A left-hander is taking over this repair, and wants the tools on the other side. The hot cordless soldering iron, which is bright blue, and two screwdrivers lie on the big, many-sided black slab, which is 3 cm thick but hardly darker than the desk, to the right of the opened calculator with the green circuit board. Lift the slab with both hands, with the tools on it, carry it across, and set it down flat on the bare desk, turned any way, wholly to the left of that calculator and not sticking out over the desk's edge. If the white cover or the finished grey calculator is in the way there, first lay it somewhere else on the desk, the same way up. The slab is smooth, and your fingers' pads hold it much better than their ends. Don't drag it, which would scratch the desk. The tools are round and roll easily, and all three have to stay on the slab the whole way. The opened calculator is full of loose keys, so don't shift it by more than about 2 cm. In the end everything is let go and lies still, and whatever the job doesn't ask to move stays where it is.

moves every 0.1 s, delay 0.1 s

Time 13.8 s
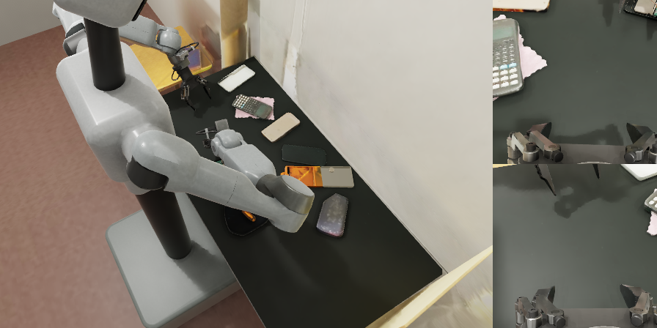C558 R475810473480576562595500530078e530715352 L459811517543581460432500427090e356699532

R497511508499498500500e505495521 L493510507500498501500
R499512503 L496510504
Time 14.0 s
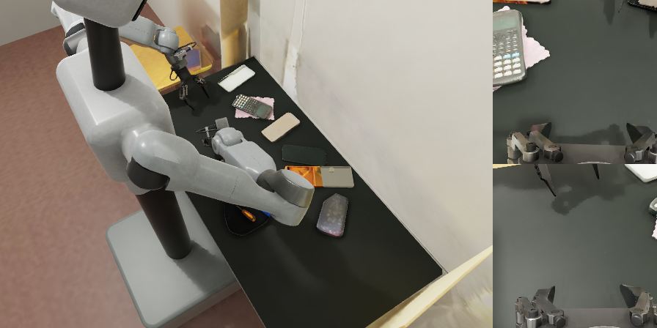C558 R475811475479576562595500531078e530714355 L458813519543581461433500426090e356699532

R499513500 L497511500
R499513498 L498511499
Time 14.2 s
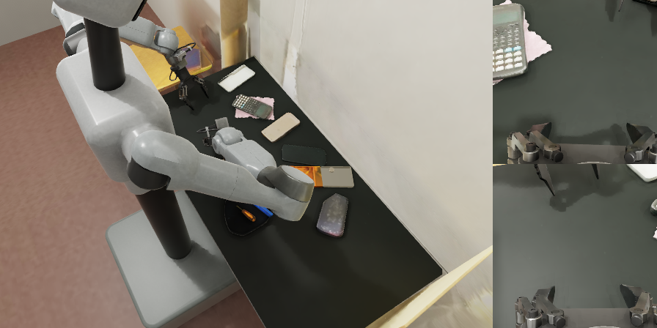C558 R475813476480576562595500531078e530714357 L457815520544581460433500426090e356700532

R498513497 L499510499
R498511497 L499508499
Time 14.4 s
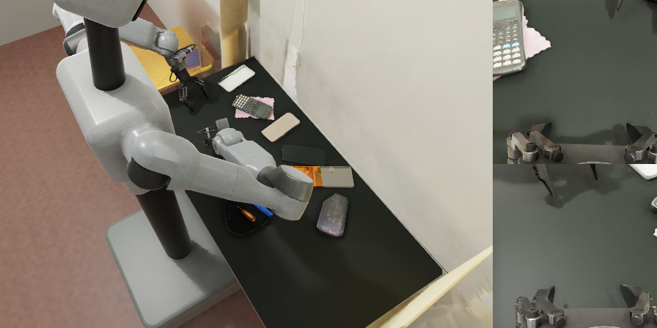C558 R475815476480576562595500531078e530715358 L457817520543581460433500426090e357701532

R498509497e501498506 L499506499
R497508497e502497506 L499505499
